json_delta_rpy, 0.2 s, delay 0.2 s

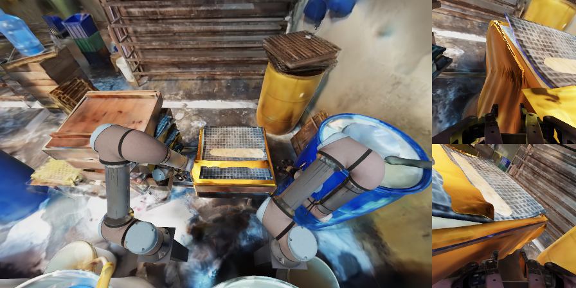R 547 -420 676, 77 45 -45, 63 -57 52, 36. L 533 245 661, 63 -44 -64, -30 -90 32, 36. Camera -109 -3 1724, 62 4 -78, 4 -100 -2

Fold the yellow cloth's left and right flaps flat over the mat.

{"right": {"position": {"x": 0.2, "y": 0.8, "z": -10.9}, "rotation": {"roll": 0.3, "pitch": -0.3, "yaw": 0.3}}, "left": {"position": {"x": 0.5, "y": 0.3, "z": -10.8}, "rotation": {"roll": -0.1, "pitch": 0.1, "yaw": -0.1}, "grip": 0.42}}
